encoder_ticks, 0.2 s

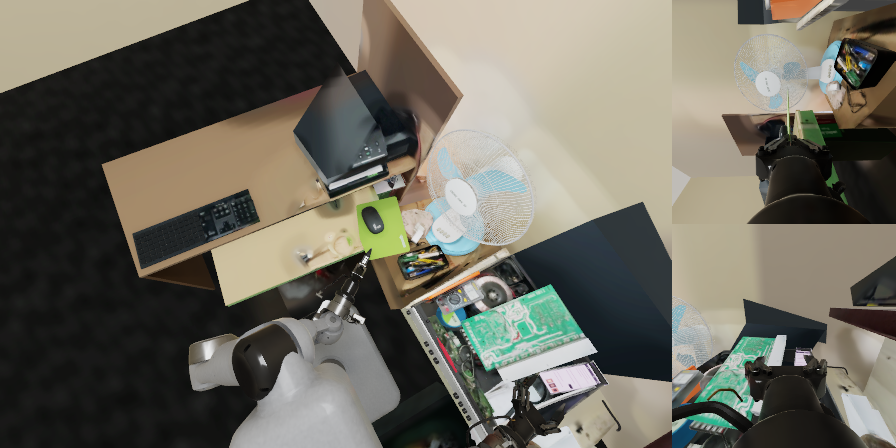R joints -77 80 33 117 7 -24 -6, 538 -220 141, 96 11 -24, 12 -99 2, 88. L joints 98 -83 -19 -96 61 37 -41, 327 345 2, 84 54 -3, -3 -2 -100, 2. Camera 125 219 1022, 13 25 -96, 89 -46 0
1169,2962,2422,3374,2126,1775,1985,88,3165,1108,1830,952,2746,2466,1582,2

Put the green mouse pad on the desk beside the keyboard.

1169,2962,2422,3374,2126,1775,1985,88,3238,1110,1823,897,2740,2466,1559,0
